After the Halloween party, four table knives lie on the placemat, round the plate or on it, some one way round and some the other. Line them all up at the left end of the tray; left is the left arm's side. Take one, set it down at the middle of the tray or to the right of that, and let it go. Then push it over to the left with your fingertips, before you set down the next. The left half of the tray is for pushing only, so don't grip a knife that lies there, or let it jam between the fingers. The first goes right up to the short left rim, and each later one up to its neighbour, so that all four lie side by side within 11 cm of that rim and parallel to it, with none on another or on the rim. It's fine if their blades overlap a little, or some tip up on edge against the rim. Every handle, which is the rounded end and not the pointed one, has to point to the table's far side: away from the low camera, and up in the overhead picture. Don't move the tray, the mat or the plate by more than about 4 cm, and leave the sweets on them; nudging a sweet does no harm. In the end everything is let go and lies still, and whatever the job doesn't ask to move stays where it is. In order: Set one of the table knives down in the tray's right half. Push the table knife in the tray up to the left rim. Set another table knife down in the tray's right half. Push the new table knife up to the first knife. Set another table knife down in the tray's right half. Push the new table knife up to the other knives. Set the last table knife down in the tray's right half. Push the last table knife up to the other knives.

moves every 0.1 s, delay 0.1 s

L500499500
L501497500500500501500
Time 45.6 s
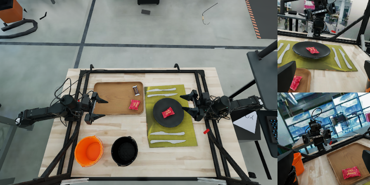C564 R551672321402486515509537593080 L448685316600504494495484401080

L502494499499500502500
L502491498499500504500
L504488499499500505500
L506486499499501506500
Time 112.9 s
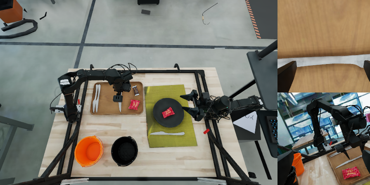C564 R551671321402486515509537592080 L459727358500600500498500400079

hold
hold
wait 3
L503500505500500496500
L507500511500500493500
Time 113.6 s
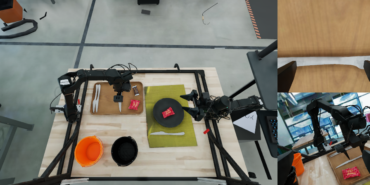C564 R551671321402486515509537592080 L459727358501600501500501400079

L507500514500499492500
L507501512500499492500
L507501513500499491500
L508501513500500491500
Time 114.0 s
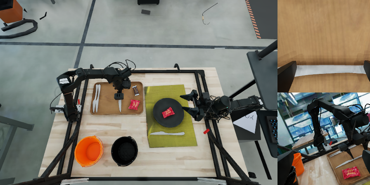C564 R551672321402486515509537592080 L463727364514599501501501400079

L504506508500500495500
L502511502
L494509500
L487504500
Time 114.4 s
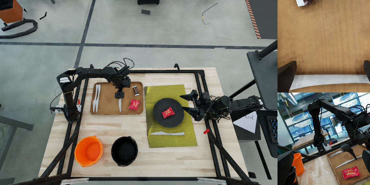C564 R551672321402486515509537592080 L463730366518598501501501400079

L484501500
L485500500
L485500500
L491500500
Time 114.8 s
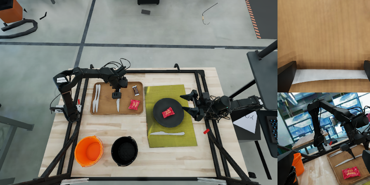C564 R551672321402486515509537592080 L458730366518598501501501400079

L491501500
L488500500
L484501499
L484500500500501501500
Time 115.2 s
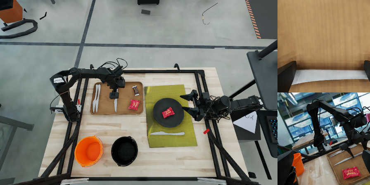C564 R551672321402486515509537592080 L453730366518598501501501400079

L485500500
L491500500
L490501500
L488501500
